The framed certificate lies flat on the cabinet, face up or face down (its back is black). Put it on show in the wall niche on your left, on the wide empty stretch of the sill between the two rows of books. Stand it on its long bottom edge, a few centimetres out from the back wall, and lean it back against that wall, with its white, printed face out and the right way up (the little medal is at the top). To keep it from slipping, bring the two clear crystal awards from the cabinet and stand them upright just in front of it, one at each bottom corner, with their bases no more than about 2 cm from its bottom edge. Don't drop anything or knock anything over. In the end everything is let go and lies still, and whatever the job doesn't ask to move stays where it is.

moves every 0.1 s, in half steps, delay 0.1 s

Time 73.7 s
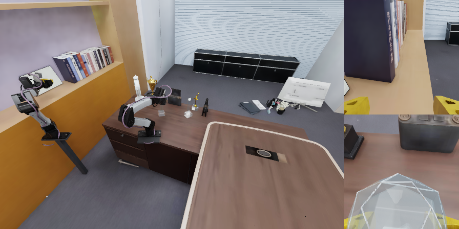C540 R476681519514557581598505480038 L224640545523499597597501477051

R419378548536454485500 L574516509496508498500
R417376545534454486500 L577516506496508498500
R419376544535454488500 L577516503496508498500
R416376543536454489500 L576514501496506498500
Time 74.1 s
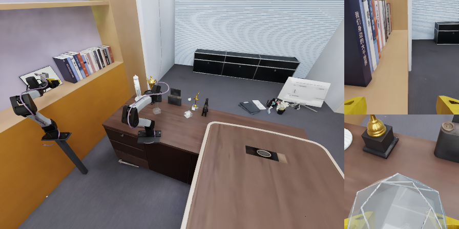C540 R463677523496557582600505501038 L239641546530499595595501470055

R415376542538454491500 L574516495496506498507
R413376540537454494500 L574518491496508498507
R413374540537454497500 L570518486494508499505
R412372538538454498500 L571518483494510499500
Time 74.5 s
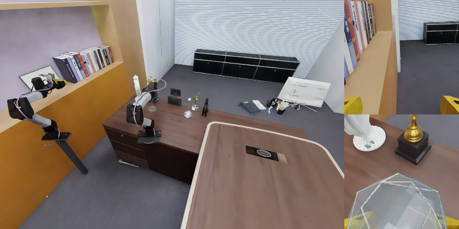C540 R450673527479557580597505522038 L253642544537499593593501463062

R410370538538454498500 L572520482494512499500
R406370536539454500500 L574522483494514499500
R406370533538454503500 L575524485494516499500
R406372533538454506500 L575520485496518501500
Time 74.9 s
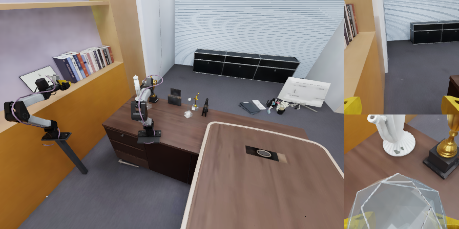C540 R437668531464557574591505541038 L267643539546499589589501454063

R407372530538454506500 L576518487496520501505
R404372527538454506500 L577514486496522501505
R402372519537454508500 L580514486497526502500
R400374513537454511500 L581516488497528502500
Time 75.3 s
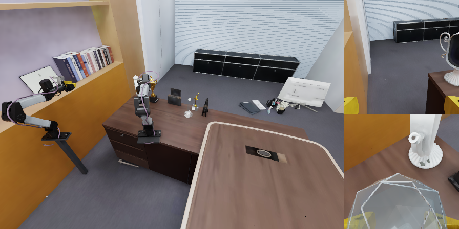C540 R424664534450557565582505558038 L281645536557500582582500443067

R400378506535456512500 L582518492497530502500
R399382501533456513500 L586516494498532501500
R400384496533456513500 L588510493500534500500
R398384493533456516500 L592500490504538499500
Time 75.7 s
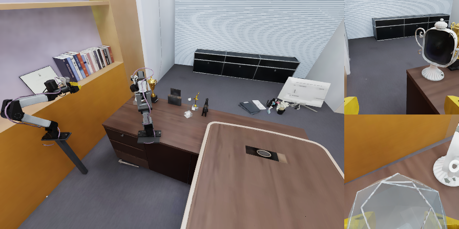C540 R410659534439556555570505572038 L294648533569503573573498431067

R400384489531456517500 L593494487506542498500
R399384484532456519500 L595484486509544499500
R400386479531458520500 L595480479511546498500
R401388476529458521500 L593478470509546496500
